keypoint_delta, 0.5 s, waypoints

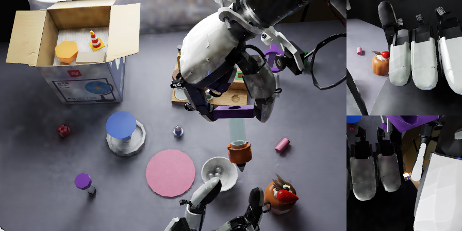R 56 486 262, 8 66 -75, 92 -35 -20, 59, tips 38 113 70, 42 30 76, 22 73 5, 37 71 -9, 48 71 -25. L 54 537 156, 23 -18 96, 96 19 -20, 44, tips 44 -107 72, 44 -37 75, 22 -72 11, 34 -72 -3, 47 -70 -18. Camera 712, -7 88 47, 100 8 0

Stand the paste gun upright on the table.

R500500500512495497488505503t500500500i500500500l500500500 L522444542481572509469629493t500500500i500500500
